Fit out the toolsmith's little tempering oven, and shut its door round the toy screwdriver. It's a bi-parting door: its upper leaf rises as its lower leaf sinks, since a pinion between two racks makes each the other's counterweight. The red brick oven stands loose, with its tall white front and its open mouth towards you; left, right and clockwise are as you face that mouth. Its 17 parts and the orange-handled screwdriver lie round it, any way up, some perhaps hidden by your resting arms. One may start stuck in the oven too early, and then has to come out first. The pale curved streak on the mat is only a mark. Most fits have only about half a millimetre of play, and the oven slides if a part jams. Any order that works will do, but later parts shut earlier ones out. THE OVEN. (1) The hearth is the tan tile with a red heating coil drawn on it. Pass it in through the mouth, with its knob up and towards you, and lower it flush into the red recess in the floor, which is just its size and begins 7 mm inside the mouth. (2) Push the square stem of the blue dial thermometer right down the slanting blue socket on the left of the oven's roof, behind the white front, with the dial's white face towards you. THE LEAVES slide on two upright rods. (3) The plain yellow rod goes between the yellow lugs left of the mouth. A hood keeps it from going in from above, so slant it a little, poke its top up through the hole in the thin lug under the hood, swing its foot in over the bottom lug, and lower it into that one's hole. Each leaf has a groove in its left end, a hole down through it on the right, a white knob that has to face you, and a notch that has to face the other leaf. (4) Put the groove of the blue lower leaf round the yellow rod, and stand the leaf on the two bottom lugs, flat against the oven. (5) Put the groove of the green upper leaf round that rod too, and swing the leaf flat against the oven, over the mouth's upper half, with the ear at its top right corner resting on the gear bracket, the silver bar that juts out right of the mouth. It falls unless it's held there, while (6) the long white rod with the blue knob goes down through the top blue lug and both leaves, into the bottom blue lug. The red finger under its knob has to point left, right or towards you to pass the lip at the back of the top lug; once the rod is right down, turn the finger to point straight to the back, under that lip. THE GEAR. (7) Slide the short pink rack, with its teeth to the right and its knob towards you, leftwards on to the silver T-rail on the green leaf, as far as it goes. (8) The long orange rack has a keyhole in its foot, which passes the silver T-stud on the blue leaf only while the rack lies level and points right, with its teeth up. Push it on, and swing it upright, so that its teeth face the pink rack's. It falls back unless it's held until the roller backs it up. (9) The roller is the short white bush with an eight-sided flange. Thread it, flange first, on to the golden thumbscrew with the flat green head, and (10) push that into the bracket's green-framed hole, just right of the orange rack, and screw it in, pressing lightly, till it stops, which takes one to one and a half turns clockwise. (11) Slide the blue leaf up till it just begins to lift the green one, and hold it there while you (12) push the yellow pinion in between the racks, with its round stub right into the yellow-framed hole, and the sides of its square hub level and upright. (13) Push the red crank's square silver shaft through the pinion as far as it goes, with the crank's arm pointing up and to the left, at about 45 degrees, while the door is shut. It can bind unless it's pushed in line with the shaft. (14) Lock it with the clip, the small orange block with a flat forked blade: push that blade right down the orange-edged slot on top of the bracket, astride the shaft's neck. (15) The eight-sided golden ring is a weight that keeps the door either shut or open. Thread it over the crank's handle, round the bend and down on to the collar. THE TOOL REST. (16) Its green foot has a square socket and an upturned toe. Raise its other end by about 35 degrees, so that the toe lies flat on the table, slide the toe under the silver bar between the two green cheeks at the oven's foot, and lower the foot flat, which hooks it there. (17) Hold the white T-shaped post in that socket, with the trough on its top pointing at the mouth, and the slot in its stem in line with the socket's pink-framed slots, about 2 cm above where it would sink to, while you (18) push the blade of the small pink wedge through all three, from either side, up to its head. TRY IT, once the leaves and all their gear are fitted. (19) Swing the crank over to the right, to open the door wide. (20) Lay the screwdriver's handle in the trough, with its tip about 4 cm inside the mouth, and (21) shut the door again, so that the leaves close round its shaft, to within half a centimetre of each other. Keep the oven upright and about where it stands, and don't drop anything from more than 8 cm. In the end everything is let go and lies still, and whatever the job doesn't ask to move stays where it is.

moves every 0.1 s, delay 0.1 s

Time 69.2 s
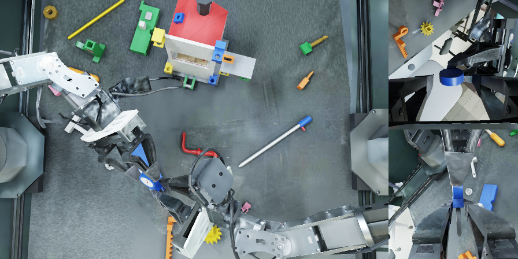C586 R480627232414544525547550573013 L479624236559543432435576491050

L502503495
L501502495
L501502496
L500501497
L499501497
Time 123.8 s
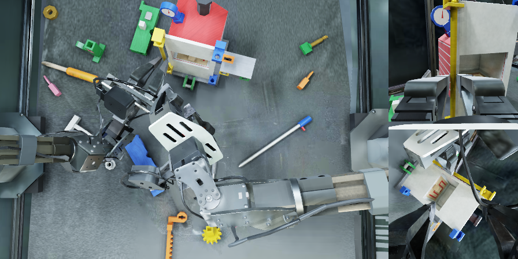C586 R488628273471562573445427540060 L480648298552498585415501552007

hold
hold
L501501501500501501514
L501501501500501501511
L500501501500500501507
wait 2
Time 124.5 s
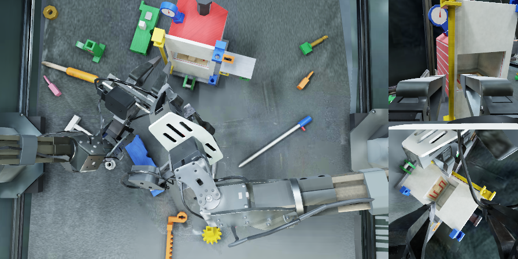C586 R488628273471562573445427540060 L481648297553498585415501553017

L499499502
L494499493
L487500484
R496504495495505505500 L482499488500497500500
R494510491491511510500 L479497498500495499500
R491513486485519517500 L475496522499488498500
R489515483481524521500 L472496538499484499500
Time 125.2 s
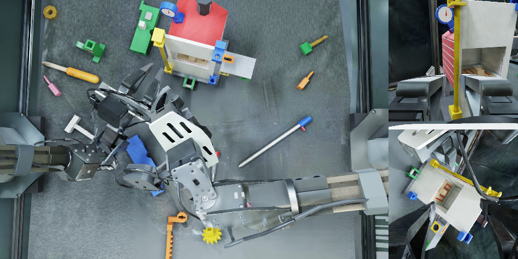C586 R487631271473565571455426550060 L476649294550498587413500550017

R489514483478527523494 L463496554499477499500
R489514483477529523494 L457496560498474499500
R489512484478531523493 L451496560497471498500
R490512486478532522500 L448496558497469497500
R489510486478533521495 L443498553495466496500
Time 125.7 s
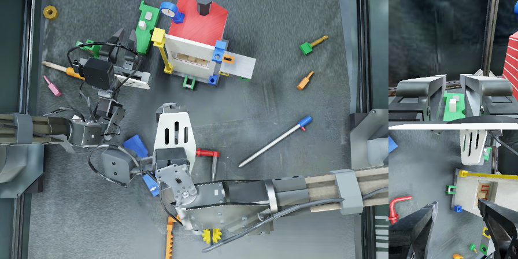C586 R484638264477578558509443581053 L458650316516501599401502516017

R489509486478534520500 L440500548494465495500
R489509486479535518495 L436505541491461494500
R490509486479535517500 L434508535488459492500
R490508486479535516495 L438515524485458489505
R490508486479536515500 L443519515483458486505
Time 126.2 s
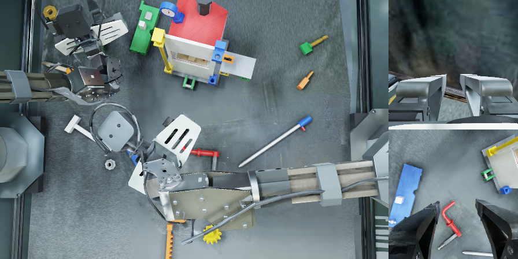C586 R480643257480589541565481574046 L430652334461515591409507460018

R489507486480537514495 L456523506481460482500
R489507486480537513500 L465525501480462479500
R489506484480537512495 L479525498479465475500
R489505485479537511500 L490525497480467472500
R489507485479538509500 L505521500481470468500
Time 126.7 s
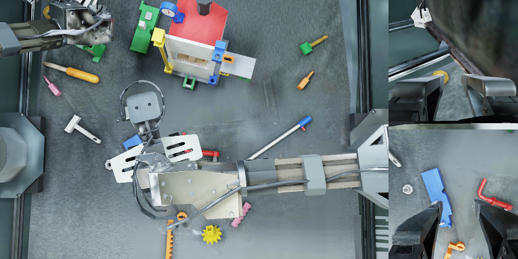C586 R477648250482596522596513524039 L412663335429553546450508414021

R488507485479538508500 L517516503483472464500
R488508485480538506500 L535508507485477461500
R488507484480538506500 L550500511487481458500
R488510485480538504500 L566492508490490461500
R488512486479538503500 L575484504494497465500
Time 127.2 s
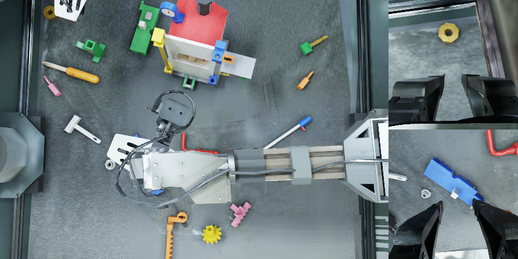C586 R474653243480598503589519459039 L423669336460592506488501401021

R488517487480536501500 L579482492496504472500
R488521489481534501500 L579482484498508477500
R491525491487523500500 L571484476499511484500
R492527494491514500500 L562486474500512488500
R496518496495506499500 L545494480500510492500
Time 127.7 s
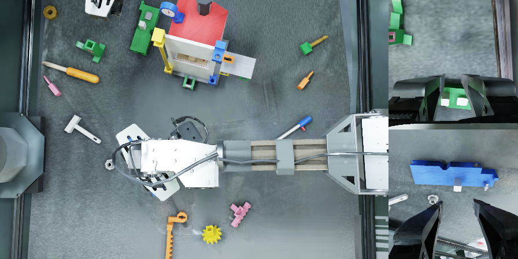C586 R469662238477597488558504419039 L453664331493600500482499402021

R498508498498503500500 L533501486501507494500
L519502495501504496500
L511498500501502497500
L506495502
L506493503502501498500
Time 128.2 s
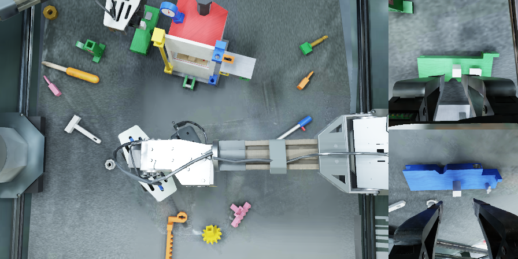C586 R468665237477596486555501416039 L462666326498600499475499403021

L505493504502501498500
L505493504502501497500
L505493504502501497500
L505494503
L504494503
L504494503
L504493503
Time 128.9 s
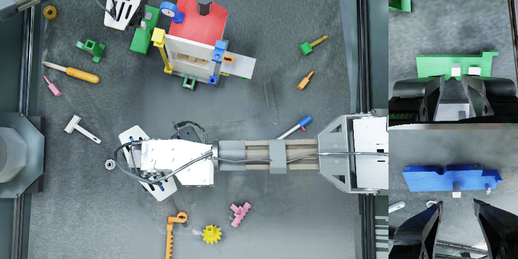C586 R468666237477596486554501416039 L463666326499600499474499403021

R500498500 L503494502
R500498500 L503494502
R500498500 L503494502
L502494502
L503494502
R499497500 L503494502
L503494502
R500498499 L502495502
L502495502
R499498500 L503494502
L502495502
L502495502
R499498500 L503494502
L503494502
R498501499 L502495502
R498505499 L503493502
R497508499 L503494502
R498510498 L502495502
R498513498 L502495502
R498514498 L503494502
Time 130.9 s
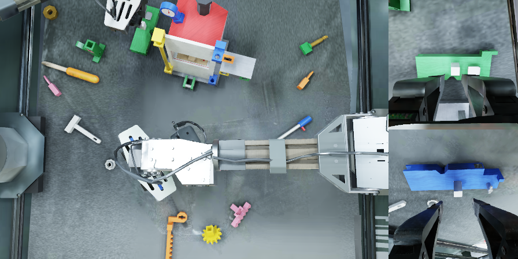C586 R467666237476596486554502416039 L463666326499600500474499404021

R499515497 L502495502
R498512497 L502494502
R498513497 L502494503
R499513497 L502495502
R498512497 L502495502
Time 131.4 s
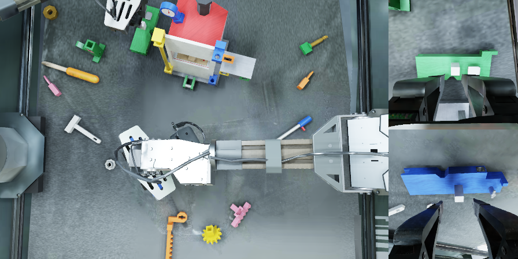C586 R467669237476596486554501416039 L463666326499600500474499404021

R499512496 L502495502
R499512496 L502495502
R498511497 L502495502
R498512496 L503494502
R498513496 L502495502
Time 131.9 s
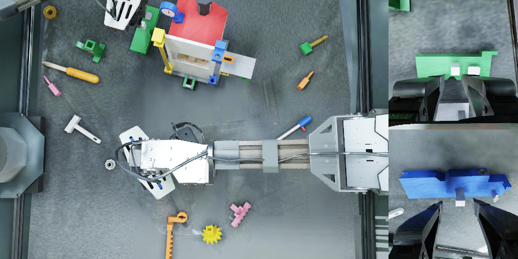C586 R466671237476596486554501416039 L463666326499600500474499404021

R498511496 L502495502
R499509496 L502495502
R499507496 L502495502
R499506496 L502495502
R499507496 L502495502
R500506496 L502495501
R500506496 L502495502
R500507496 L502495502
R500506496 L502495502
R500506496 L502495502
R500506496 L502495501
R500506496 L502495501
R500506496 L502496501
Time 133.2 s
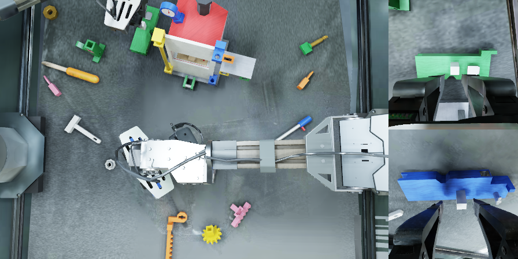C586 R466673237476596486554501416039 L463666326500600500474500404021

R500506497 L502496502
R500503496 L501496501
R500501497 L501496500
R500501497 L501496500
R500500497 L500497500
R500501497 L501496500
R500501497 L501496500
R500501497 L501497501
R500501497 L501497500
R500501497 L501496500
R500500497 L501496500
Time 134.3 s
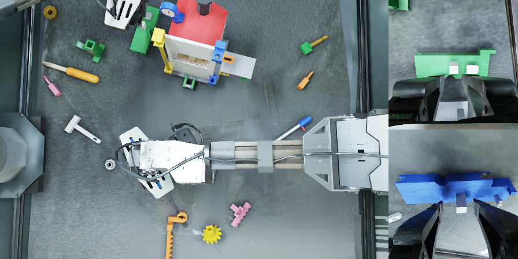C586 R466674237477596486554501416039 L463665326500600500474500404021

L501497501
L501496500
L500498501
L500497501
L501497500
R500500501500500499461 L501498500
R500500501500500499461
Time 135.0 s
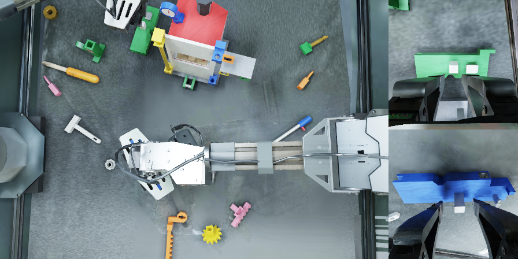C586 R466674237477596486554501416032 L464665326500600500474500404021

R500500500500500499475 L501498500
R500500501500500500488 L500498501
R500500501500500500488
R500500501500500500488
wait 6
R500490501
R500480500
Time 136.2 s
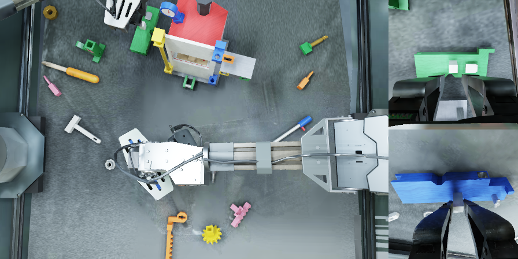C586 R466674236477596486554501416013 L464665327500600501474501404021

R503467504506497496490
R506456510512495492490
R516458520522491485490
R526468527529487479490
R534481534533485475490
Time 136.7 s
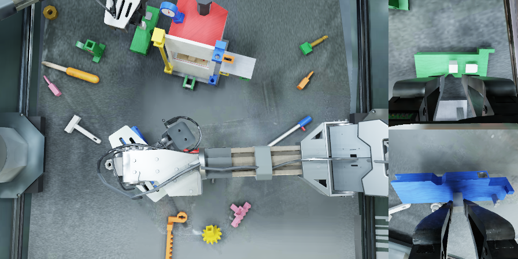C586 R470662242491600502562507422013 L464665327500600501474501404021

R536487537535484475490
R537493538536485475490
R537497538536485475490
R537502536536485474490
R537504536537485473490
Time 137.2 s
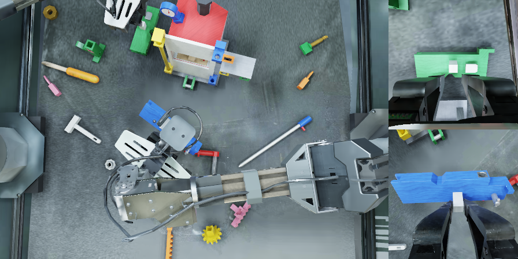C586 R485659257519583552583515446013 L464665327500600501474501404021

R535503536537484474490
R534504538536484475490
R528501540530486480490
R522497541525488484490
R514492536516493491490
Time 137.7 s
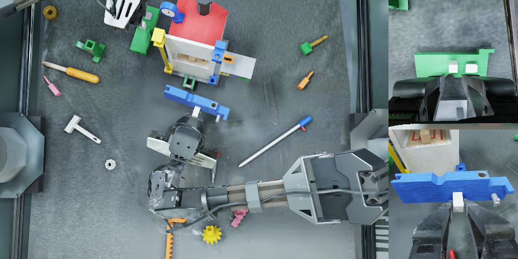C586 R499664273526538589596502472013 L464665327500600501474501404021

R510491533510496496490
R506490523505499500490
R503490512503500501490
R500491505502500502490
R500491503
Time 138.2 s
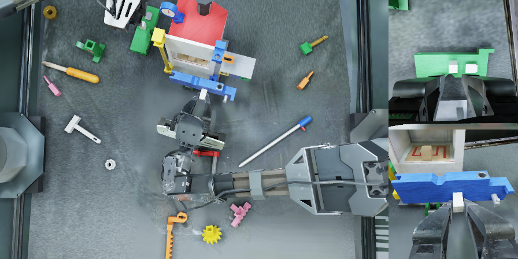C586 R502664282524527593597497476013 L464665327500600501474501404021

R500491503502500502490
R499490502502500502490
R500491503502500502490
R500491502502500502490
R500491502
R500491502
R500491502
R500491503
R500493502
R500494502
R500494502
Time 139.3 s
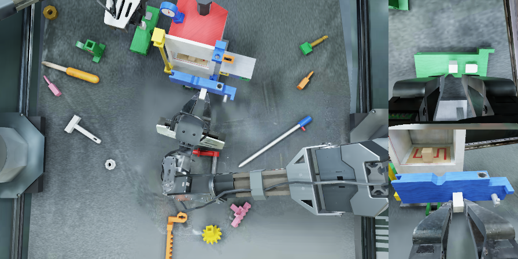C586 R502663282523527593597498477013 L464665327500600501474501404021

R501494502
R500494502
R500494502
R500494501
R501494501
R500494501
R500494502
R500494502
R500494502
R500494502
R500495501
R501497501
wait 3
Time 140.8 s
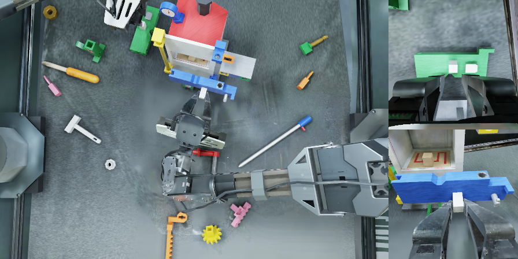C586 R502662283523526594597499476013 L464665327500600501474501404021

hold
R500500502
R501502504
R500503505
R500504505
R501504506
R502505506
R502505507499500500490
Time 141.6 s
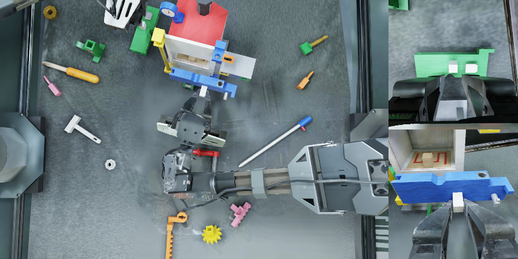C586 R502663284523526594597499477013 L464665327500600501474501404021

R501504506
R501504506
R501504506
R501504507
R502504506499500500490
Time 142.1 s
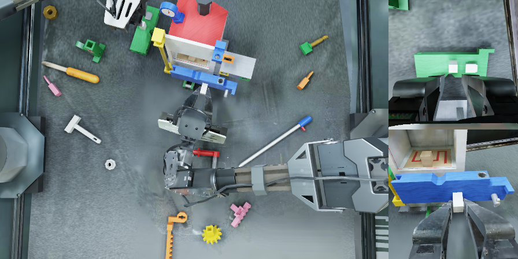C586 R502664286522527594597499477013 L464665327500600501474501404021

R499503505
R497502504
R495503504
R494502503
R496504503
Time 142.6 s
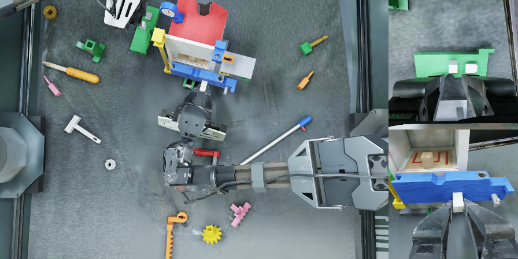C586 R502664287522528594597500477013 L464665327501600501474501404021

R499506502
R500507502
R500507502
R500507502
R500507502
R500507502
R500507502
R500507502
R499505501
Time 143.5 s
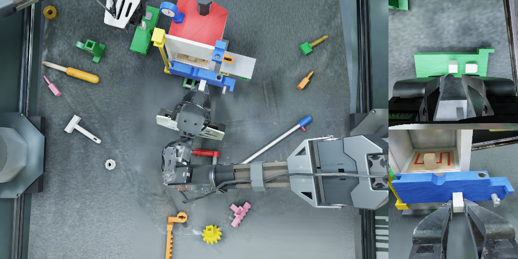C586 R501664287522528594597500477013 L464665327501600501474501404021

R500503501
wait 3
R499500500
R499499500
hold
hold
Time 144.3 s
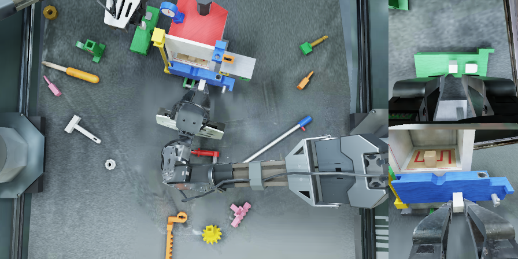C586 R501665288522528593597499477013 L464665327501600501474501404021

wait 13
R499500501
R498500501
R498500501
R498500501
R497500500
R498500501
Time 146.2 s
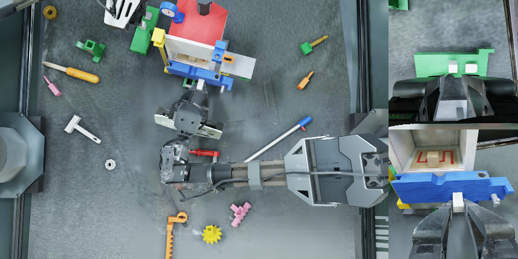C586 R500665288522528593597500477013 L464665327500600501474501404021

R498500501
R498500501
R498500501
R498499500
R497500501
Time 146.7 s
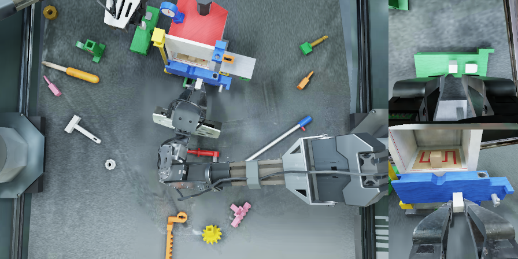C586 R499665288522528593597500477013 L464665327500600501474501404021

R497500500
R496500501
R497500501
R498500501
hold
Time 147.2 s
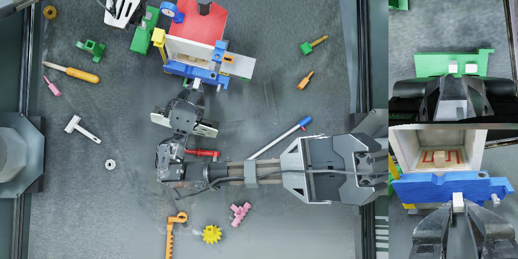C586 R498665289523528593597499477013 L464665327500600501474501404021

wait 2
R499501500
R500501500
R501502501
R500503500
R500504501
R501505501
R501504501
R501504501
R501504501
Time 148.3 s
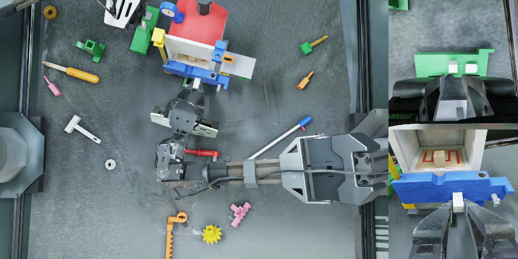C586 R498665289523527593597500476013 L464665327500600501474501404021

R501504501
R501503501
R501504501
R501504501
R501504501
R501503501
R501503501
R501503501
R501502501
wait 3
R501501500500500500514
R501501500500500500510
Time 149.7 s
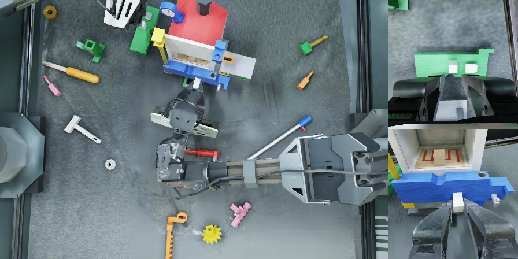C586 R498666289522527594597500477013 L464665327500600501474501404021

R501501500500501500508
hold
hold
R500499498
R497495489 L490498489
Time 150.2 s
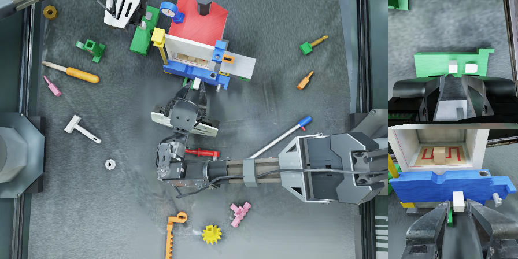C586 R498666289522527594597499477022 L464665327500600501474501404021

R495493479 L480495480
R492487470498499501500 L466490465
R490484462496497501500 L456489456
R490466466491495503510 L458491459501513501505
R491446473487494506510 L464495463501527501505
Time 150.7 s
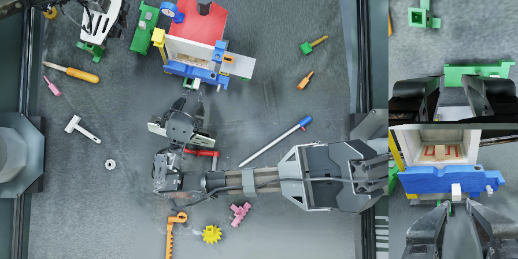C586 R497664282522530593597498477023 L452660315501600501472502404022

R494427488482493509514 L473498472502538502500
R498422498480492508510 L479500477502543502500
R501420506476490509514 L484501482502545503500
R503422512473490510510 L486502484502545503500
R504433514466488512507 L488502487502545503500
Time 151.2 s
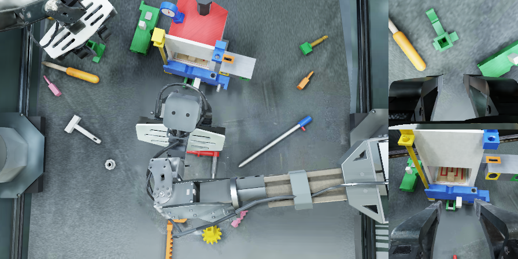C586 R495635278508557582600501490044 L442657305501600505422504438026

R503443513461486514500 L489502489503545503500
R500454507464486515500 L491502490503545504500
R498461503469489514500 L492503490503545504500
R496475496481493509500 L493503491503545504505
R496485493491496505500 L494503492503545505505
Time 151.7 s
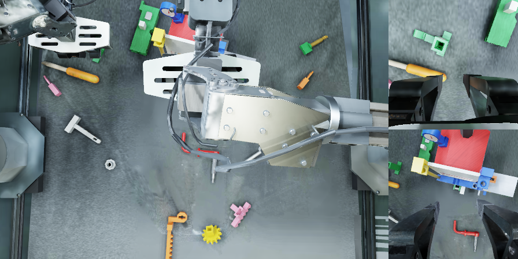C586 R497616285487588545599512504049 L438656301502600509400501506027

R497491492497497503500 L495504494503545505500
R497493494499498503500 L496504494503545505500
R497493495 L497504495503544506500
R497493495 L497504496503544506500
R498494496 L499504496503545507500
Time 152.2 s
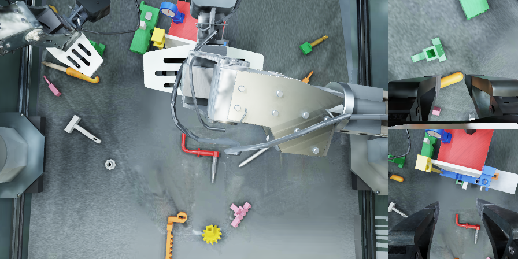C586 R496614284485590540599515505049 L437655300503599513429493570030

R498495495 L500505497503545507500
R498494496 L501505497503545507500
R498496496 L501505498503544507500
R498496497 L501506499503544507505
R498497496 L502506500503544508505
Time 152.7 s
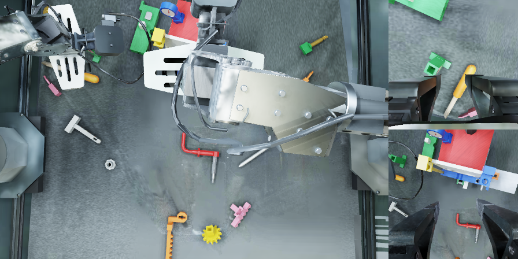C586 R496614284484590540599515505049 L437655300504598517493483598031

R498497496 L504506500503544508500
R498496496 L505505501503544508500
R499496496 L505506502504544508500
R498496496 L505507502504544509500
R498497496 L508506503504543509500
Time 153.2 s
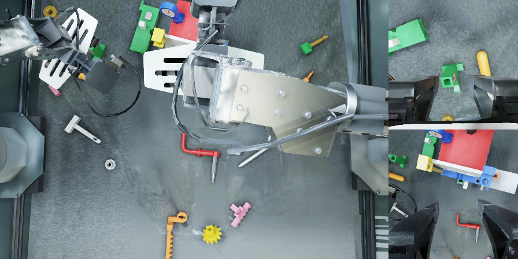C586 R496614284484590540599515505049 L439655302505598521561480577035

R498496496 L508507504503543510500
R499496496 L511508506504544510500
R499497497 L513508508504544510500
R498496496 L517507512504543510500
R498496496 L519507514504543510500
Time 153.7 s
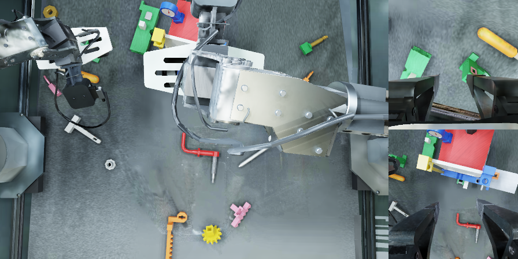C586 R496614284484590540599516505049 L442655304506597524598490517035

R499497497 L527509523503534508500
R498497496 L535510532503525506500
R499497497 L542513540501512503500
R499497497 L545515542500504501500
R498497496 L534521533
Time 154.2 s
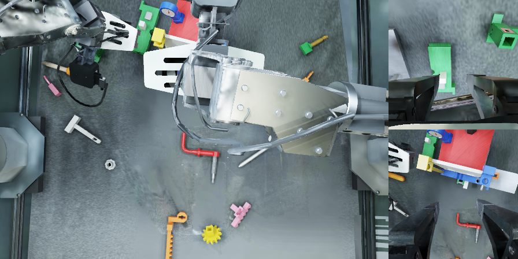C586 R496614284484590540599516505049 L456658317508596526596500473035

R498498496 L523524524
R498498496 L511519513
R498498497 L505511506
R499497497 L502506503
R498497496 L502505502
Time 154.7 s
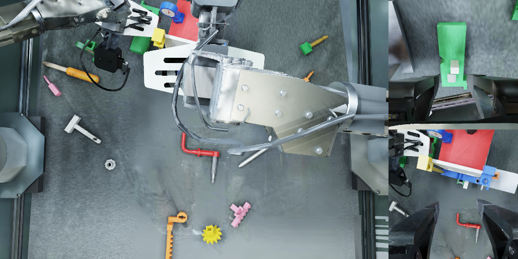C586 R496614284484590540599516505049 L463663324507596526596500473035

R498497496 L501504501
R499497497 L501504502
R499497497 L501504501
R498497496 L501504502
R498498496 L501504501
R498497496 L501504501
R499497497 L501505501
R499497497 L502504501
R498497496 L501504501
R498498497 L500504501
R499497497 L500502501
R498498496
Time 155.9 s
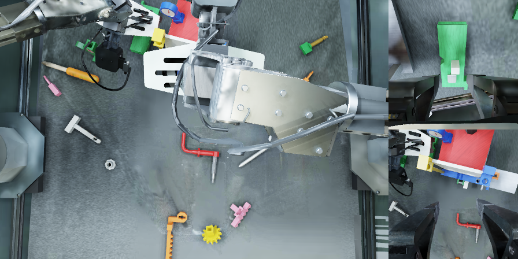C586 R496614284484590540599516505049 L463664325507596526596500474035

R499497497
R499497497
R498498496
R498498497
R498498496
R498498496
R498498497
R498498496
R499497497
R498498496 L500504500
R498498496 L500507502
R498498497 L500508503
R498497496 L500508502
R498497496 L499508501
R498496496 L499508500
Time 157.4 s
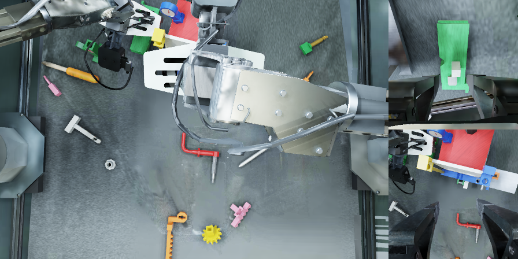C586 R496614284484590540599516505049 L464667325508596525596499474035

R499497497 L499506500
R499497497 L498506500
R498498496 L499505500
R499497497 L499506500
R498498496 L498506501
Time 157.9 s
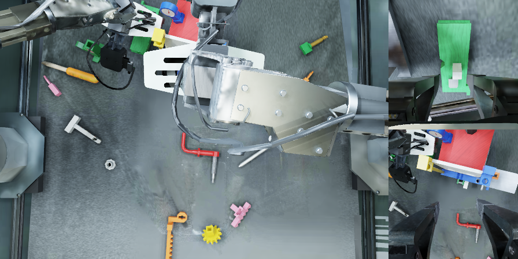C586 R496614284484590540599516505049 L464669326508596525596499473035

R499498496 L498505501
R498498497 L498506500
R498497496 L498505500
R498496497 L498504500
R498497496 L498505500
